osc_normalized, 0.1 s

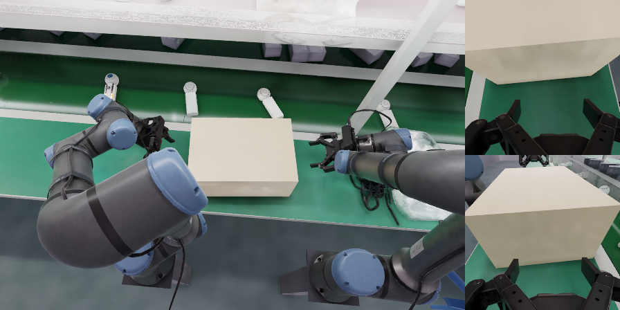R 406 -225 110, 0 87 -50, 100 0 0, 88. L 364 287 116, 0 -53 -85, -100 0 0, 88. Camera -91 40 1015, 46 2 -89, 8 -100 2

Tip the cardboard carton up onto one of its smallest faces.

[-0.002, 0.001, -0.001, 0.000, 0.000, 0.000, -1.00, 0.000, 0.000, 0.000, 0.000, 0.000, 0.000, -1.00]
